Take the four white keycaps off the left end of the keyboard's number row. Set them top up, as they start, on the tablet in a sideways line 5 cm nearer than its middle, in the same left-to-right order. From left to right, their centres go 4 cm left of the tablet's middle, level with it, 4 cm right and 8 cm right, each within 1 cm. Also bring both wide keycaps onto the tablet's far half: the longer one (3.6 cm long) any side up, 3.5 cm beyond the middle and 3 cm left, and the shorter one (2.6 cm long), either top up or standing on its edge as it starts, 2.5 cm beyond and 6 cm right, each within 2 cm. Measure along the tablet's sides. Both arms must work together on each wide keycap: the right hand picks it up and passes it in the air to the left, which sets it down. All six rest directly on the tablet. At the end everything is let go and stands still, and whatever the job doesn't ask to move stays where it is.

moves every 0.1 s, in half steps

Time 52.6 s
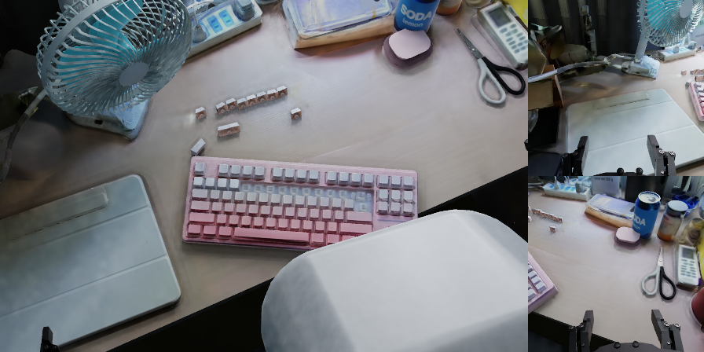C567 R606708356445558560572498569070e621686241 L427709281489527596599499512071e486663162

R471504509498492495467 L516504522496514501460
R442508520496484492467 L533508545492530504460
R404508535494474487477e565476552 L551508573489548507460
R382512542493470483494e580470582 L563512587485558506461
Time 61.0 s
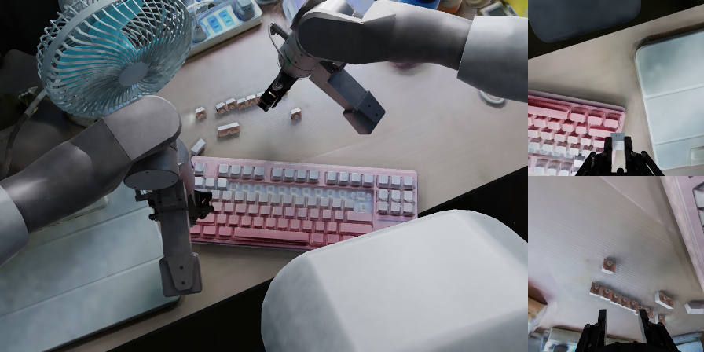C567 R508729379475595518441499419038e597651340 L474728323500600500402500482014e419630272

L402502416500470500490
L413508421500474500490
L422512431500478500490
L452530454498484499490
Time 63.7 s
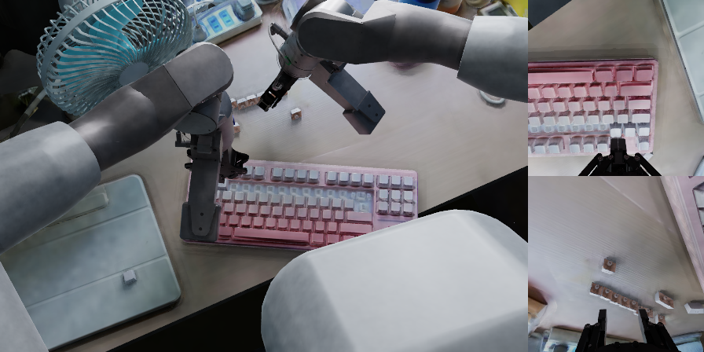C567 R508729379475595518441499419038e597651340 L489729342500600500400500508000e437633289

L506504506
hold
hold
hold
L502508501
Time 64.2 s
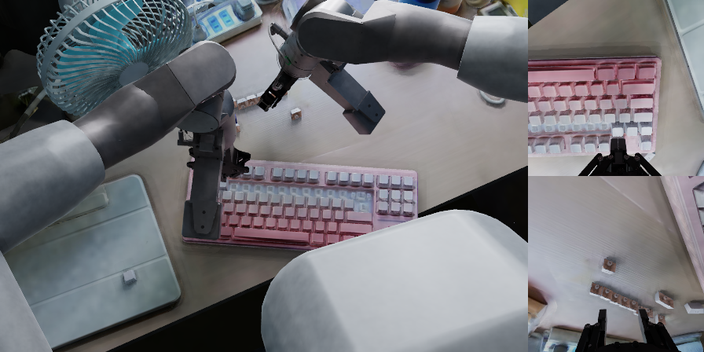C567 R508729379475595518441499419038e597651340 L489730343500600500400500508000e438634289

L500520500
L501524498
L501524498
L501518498
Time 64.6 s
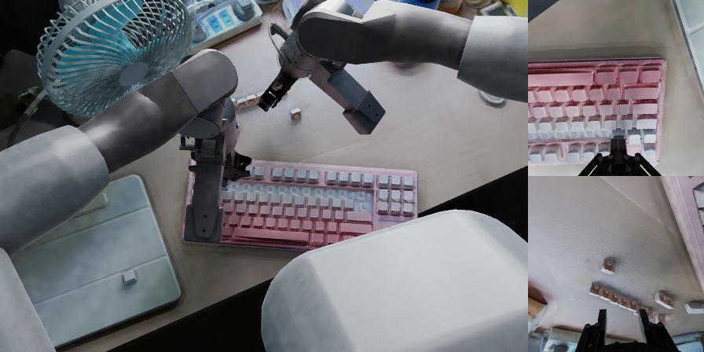C567 R508729379475595518441499419038e597651340 L489734343500600500400500508000e438636289

L501514498
L509508499
L516506497
L520506496
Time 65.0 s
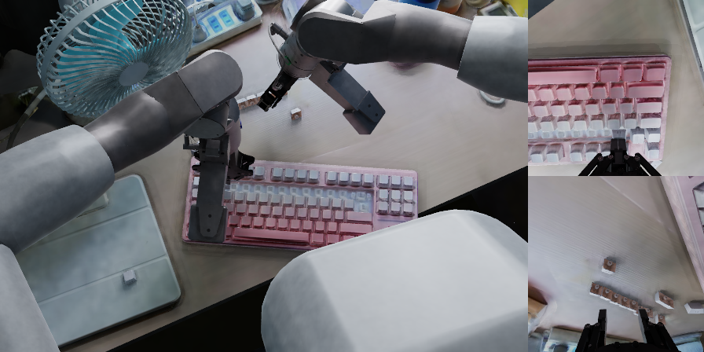C567 R508729379475595518441499419038e597651340 L491734344500600501400499508000e439637290

L522506493
L515498493
L509492492
L499490496500500500525
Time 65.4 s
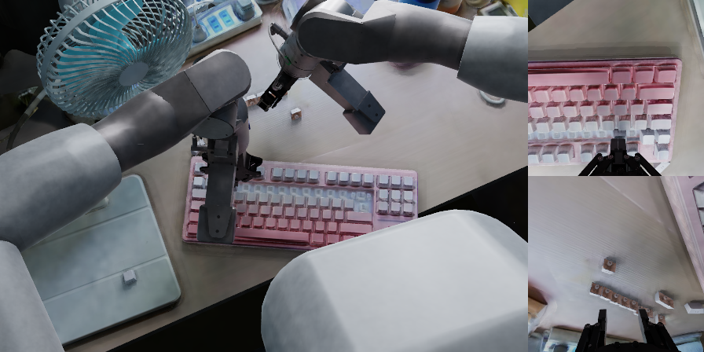C567 R508729379475595518441499419038e597651340 L493734343500600500400500508003e440636291

L494488498502500501525
L494496500500498500520
L496504501
L497512501
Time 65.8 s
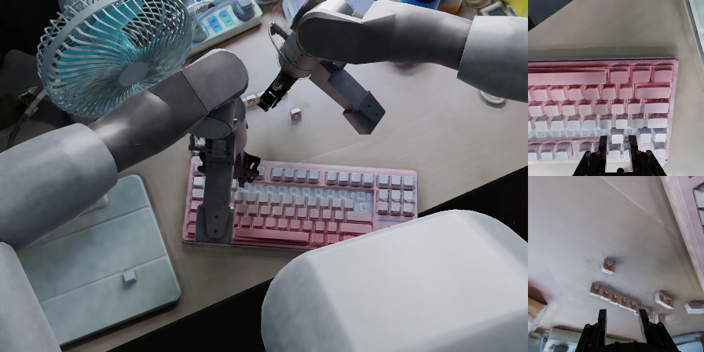C567 R508729379475595518441499419038e597651340 L493733343500600500400500507025e440636290

L500518500
L500512500500500500482
L499506497500500500482
L498502499500500500490
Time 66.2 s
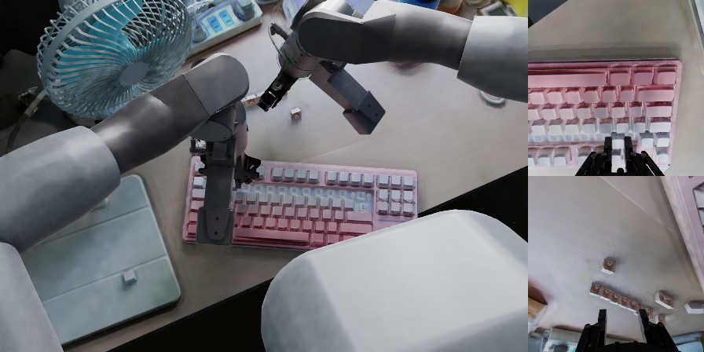C567 R508729379475595518441499419038e597651340 L493735343500600500400500508014e440637290

L498500499500500500495
L498500499500500500495
L498500499500500500495
L498476499
L498454499
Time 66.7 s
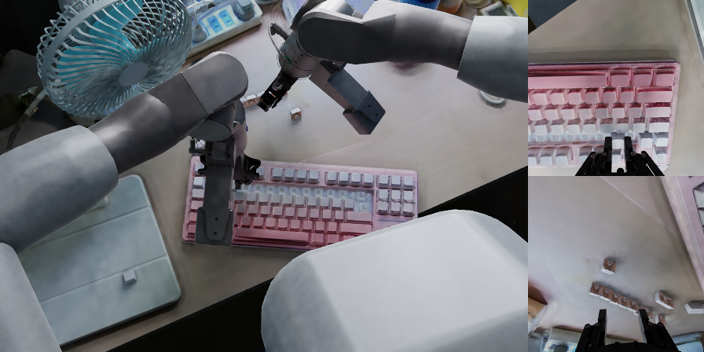C567 R508729379475595518441499419038e597651340 L493733342500600499400500507014e440636290

L499462504
L501484504
hold
hold
L483488488500496500490
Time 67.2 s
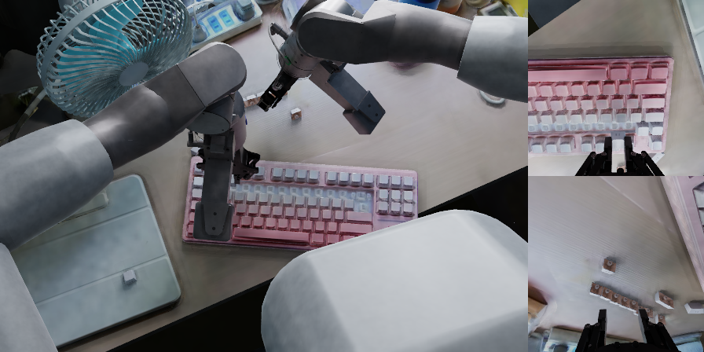C567 R508729379475595518441499419038e597651340 L492729342500600500400500507014e438633289

L467480474500490500490
L433486448502482501490
L410498423500476500490
L394502409497472501490
